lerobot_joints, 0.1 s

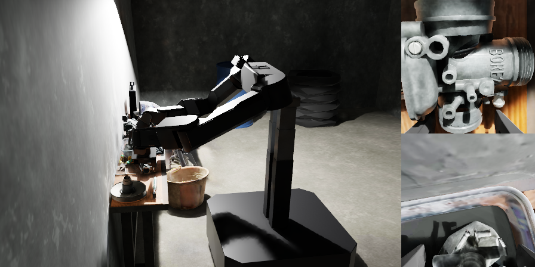R joints -40 31 44 -82 -41 -44 65, 677 -284 47, 53 -13 -84, -23 -97 0, 70. L joints 70 -16 -88 54 63 -55 -53, 613 33 35, -9 -29 -95, -99 10 7, 47. Torso joints 200. Base. Camera 622 1688 796, -14 -93 -34, -99 15 0
{"right_j1.pos": -39.7, "right_j2.pos": 30.7, "right_j3.pos": 43.8, "right_j4.pos": -82.1, "right_j5.pos": -41.0, "right_j6.pos": -44.3, "right_j7.pos": 65.3, "right_grip.pos": 70, "left_j1.pos": 70.3, "left_j2.pos": -15.6, "left_j3.pos": -88.3, "left_j4.pos": 53.9, "left_j5.pos": 62.7, "left_j6.pos": -55.1, "left_j7.pos": -53.5, "left_grip.pos": 47, "t1.pos": 200.0, "forward.pos": 0.0, "left.pos": 0.0, "turn_left.pos": 0.0}

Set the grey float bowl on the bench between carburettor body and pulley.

{"right_j1.pos": -39.7, "right_j2.pos": 30.3, "right_j3.pos": 43.8, "right_j4.pos": -80.9, "right_j5.pos": -41.3, "right_j6.pos": -43.6, "right_j7.pos": 64.4, "right_grip.pos": 70, "left_j1.pos": 71.4, "left_j2.pos": -16.6, "left_j3.pos": -88.3, "left_j4.pos": 55.5, "left_j5.pos": 64.1, "left_j6.pos": -55.1, "left_j7.pos": -54.7, "left_grip.pos": 47, "t1.pos": 200.0, "forward.pos": 0.0, "left.pos": 0.0, "turn_left.pos": 0.0}
